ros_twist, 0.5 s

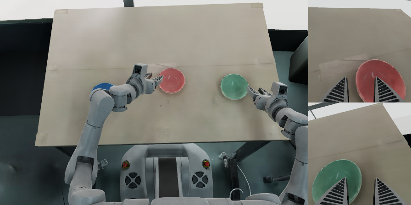R 534 -399 107, 72 9 -69, -7 -98 -20, 49. L 610 48 111, 61 -40 -68, -37 -91 21, 49. Camera 9 43 1252, 38 1 -92, -1 -100 -2

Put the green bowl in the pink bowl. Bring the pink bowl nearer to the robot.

right_twist: {linear: {x: 0.005, y: 0.004, z: -0.005}, angular: {x: 0.01, y: 0.02, z: 0.01}}
right_gripper: {position: 0.050}
left_twist: {linear: {x: 0.005, y: -0.006, z: -0.012}, angular: {x: 0.01, y: 0.02, z: -0.02}}
left_gripper: {position: 0.050}
